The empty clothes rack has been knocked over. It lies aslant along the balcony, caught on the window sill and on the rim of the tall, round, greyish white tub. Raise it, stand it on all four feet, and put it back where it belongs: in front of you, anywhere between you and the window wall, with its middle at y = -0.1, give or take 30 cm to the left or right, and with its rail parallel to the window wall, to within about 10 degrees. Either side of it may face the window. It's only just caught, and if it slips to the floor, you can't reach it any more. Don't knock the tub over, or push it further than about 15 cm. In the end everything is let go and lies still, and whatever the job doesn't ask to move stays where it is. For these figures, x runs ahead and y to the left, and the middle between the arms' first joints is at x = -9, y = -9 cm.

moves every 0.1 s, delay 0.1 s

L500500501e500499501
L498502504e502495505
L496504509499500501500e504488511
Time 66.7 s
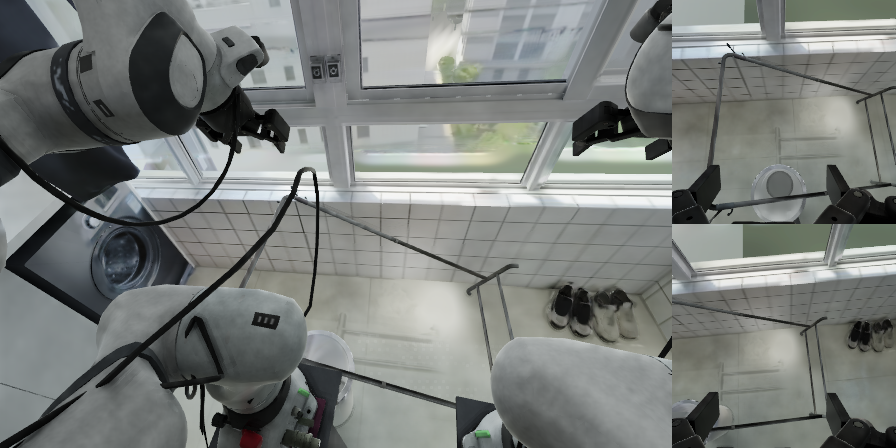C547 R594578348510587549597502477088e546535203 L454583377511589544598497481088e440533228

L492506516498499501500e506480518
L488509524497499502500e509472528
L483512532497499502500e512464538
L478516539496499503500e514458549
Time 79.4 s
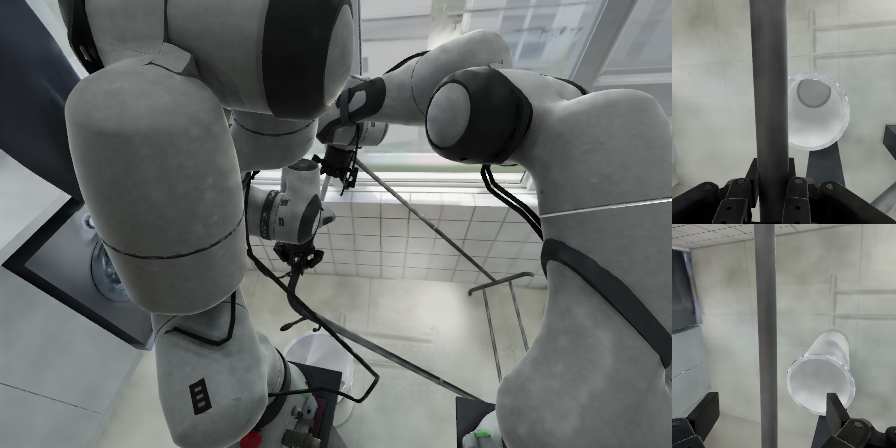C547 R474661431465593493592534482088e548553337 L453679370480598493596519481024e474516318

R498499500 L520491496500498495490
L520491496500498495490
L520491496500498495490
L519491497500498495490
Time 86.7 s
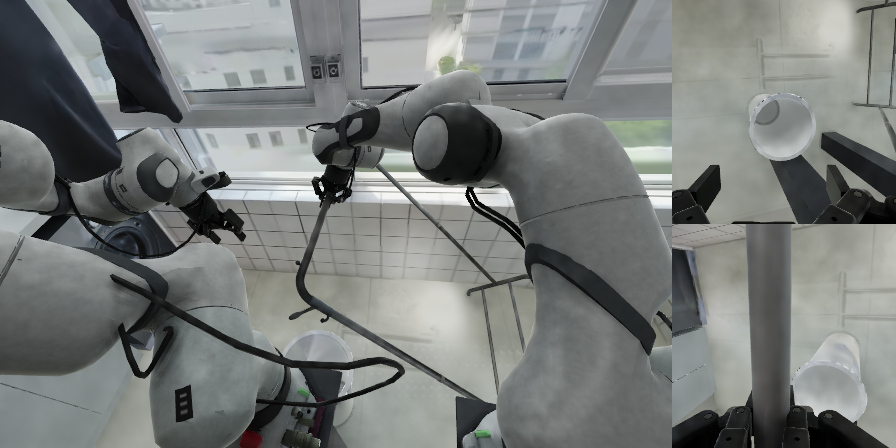C547 R471676433460591494590539481023e547564341 L405661385528596495594472482088e395527292

R484425483502497513490 L485509509498503493500
R481435483502498511490 L494509506498504495500
R484431481502498513490 L493509506498504496500
R487426481502498514490 L492509506498504496500
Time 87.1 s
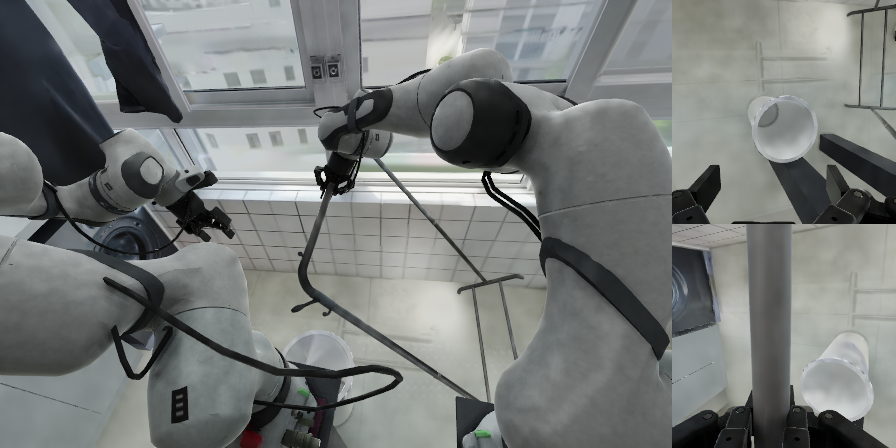C547 R472667433455589494588543482023e551558339 L400661387531595495593469483088e391530292

R491422480502498515490 L492509505498503496500
R490431481502499513490 L496509503498503496500
R491430480502499513490 L498510502499503496500
R491431479502499513490 L500510501499503496500
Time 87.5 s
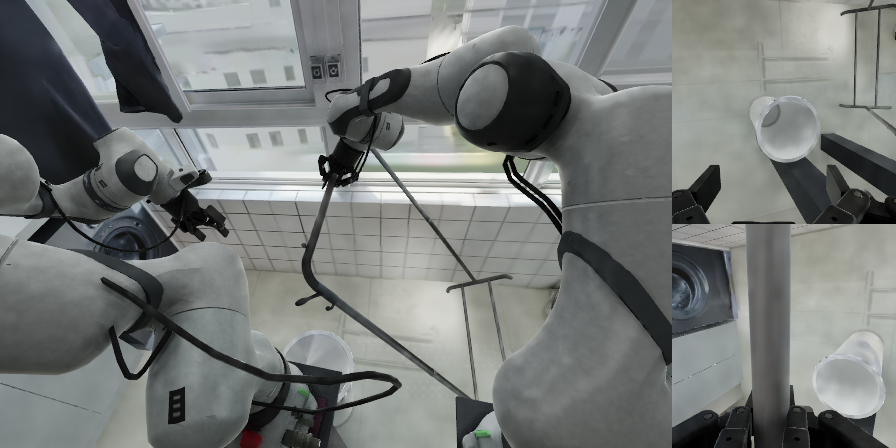C547 R475656432447585495584552483023e558551337 L395661389531595495593469482088e390531293

R492430479502499514490 L501510501498503497500
R490437480502499512490 L502510501498503497500
R490440480502499511490 L503509501498504497500
R490443480502499511490 L504509500498504497500
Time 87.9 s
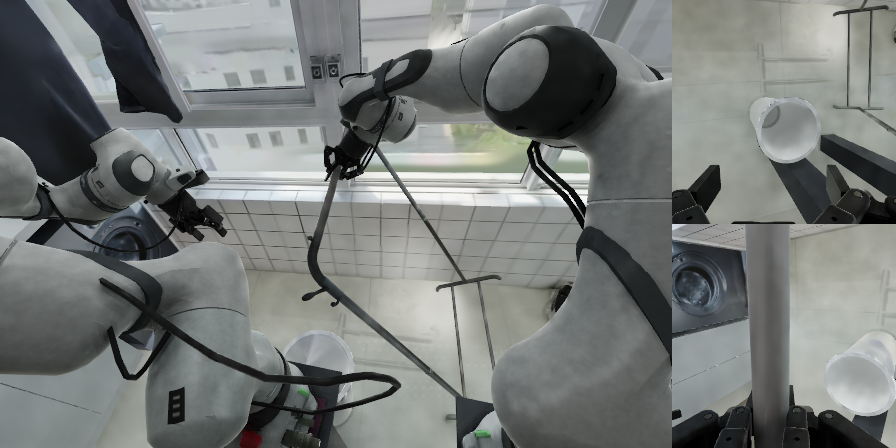C547 R479648430441580496580558484023e564546334 L394661389532595495593468483088e389532293

R489445481502499511490 L504509500498504497500
R487448482501500510490 L504510500498503497500
R487450483501500509490 L504510499498503497500
R485451484501500508490 L505510499498503497500
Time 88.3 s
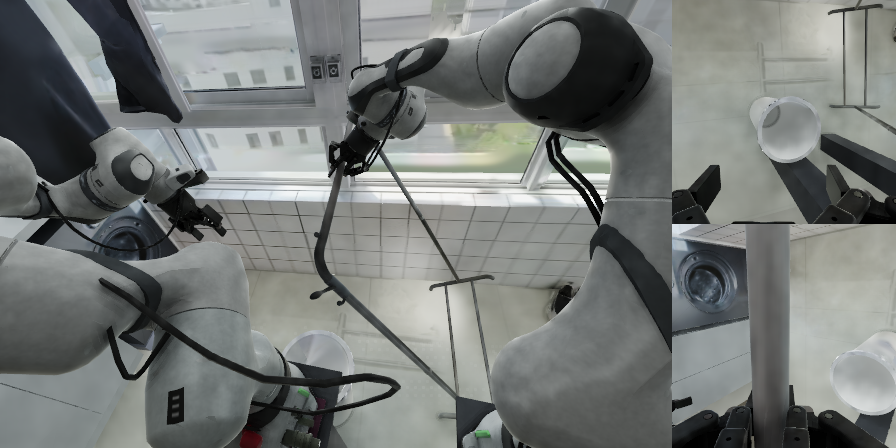C547 R482644429437578497577562486023e567543332 L394661389532595495593468482088e389533293

R484452484500500507490 L505510499498503497500
R484451484500500507490 L504508501499503498500
R485451484500500506490 L503505501
R486451484500500506490 L500502501
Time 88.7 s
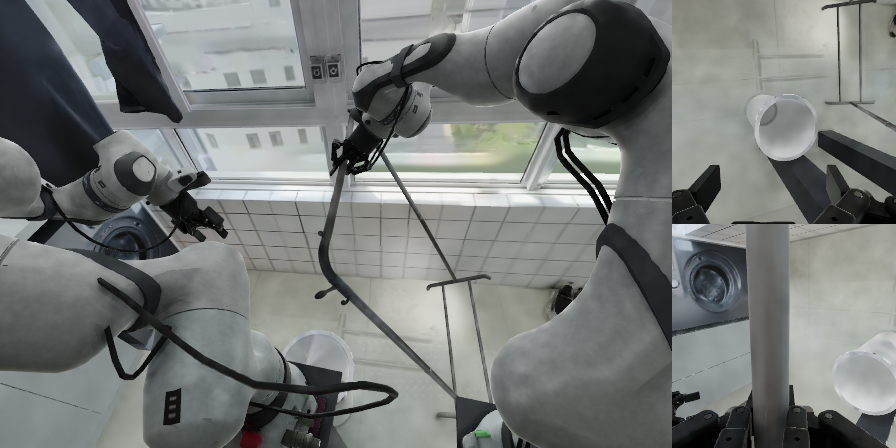C547 R483642428436577497576563486023e569542331 L395663389533594493592466481088e388534295

R485453484500500506490
R484455484499500506490 L497500499
R482457485499500505490 L498499499
R481459485499500505490
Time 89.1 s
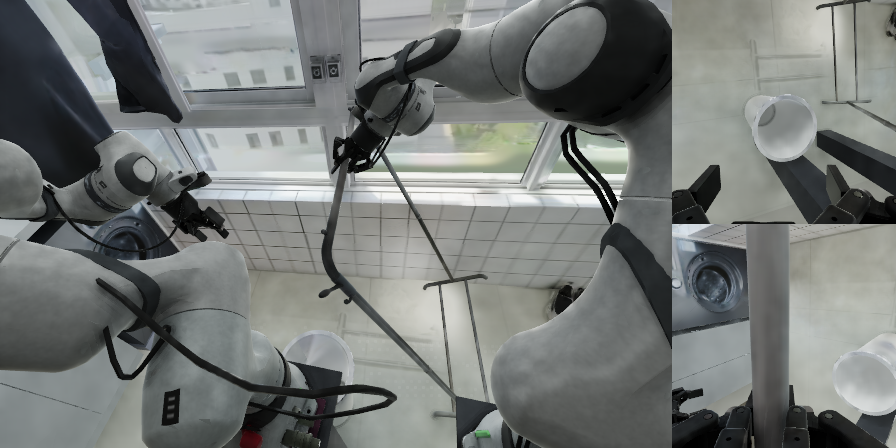C547 R484641428436577497576564487023e569540330 L395663389534594493592465480088e387535295

R481459485499500505490
R481459485499500505490
R483461487499501505490
R488467492499502504490
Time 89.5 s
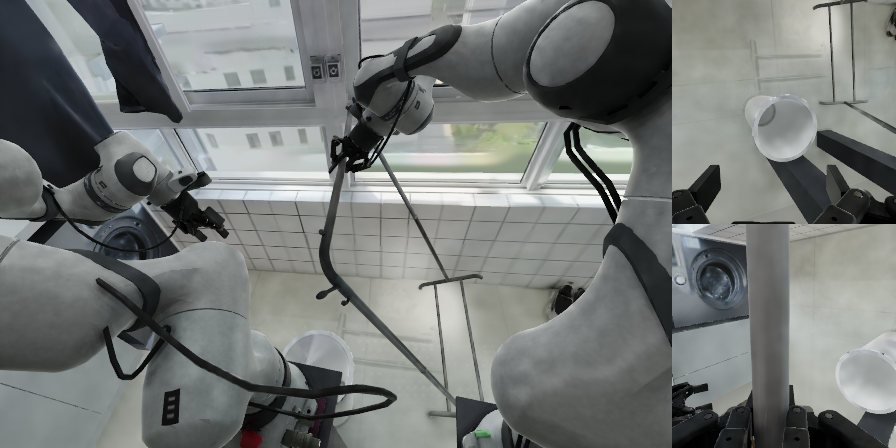C547 R482637426434575497575565488023e569539329 L395663389534594493592465480088e387535295

R494476496498503502490
R501489500
R505499502
R505504504
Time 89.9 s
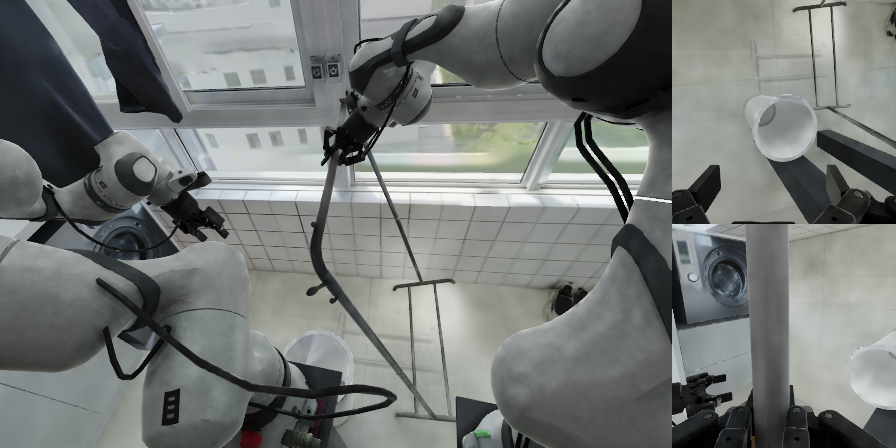C547 R478629423432573496573567487023e568534325 L395663389534594493592465480088e387535295

R500500500500500500490 L500500500
R500500500
hold
R501501503
